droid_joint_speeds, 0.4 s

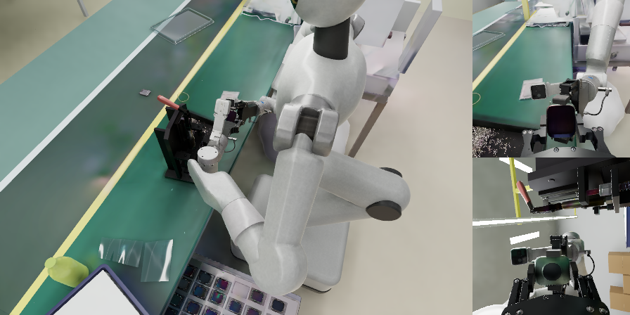R joints 29 50 -98 -94 130 9 69, 258 -17 509, 35 83 43, -4 47 -88, 47. L joints 4 52 30 -119 -31 4 -43, 260 5 516, 10 -96 -25, -99 -11 -1, 37. Camera 1 640 1249, 20 -54 -82, -94 -35 0

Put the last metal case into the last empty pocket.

[0.00, 0.00, 0.00, 0.02, 0.00, 0.01, 0.01, 0.18, 0.01, 0.00, 0.00, -0.01, 0.00, 0.00, 0.00, 0.62]
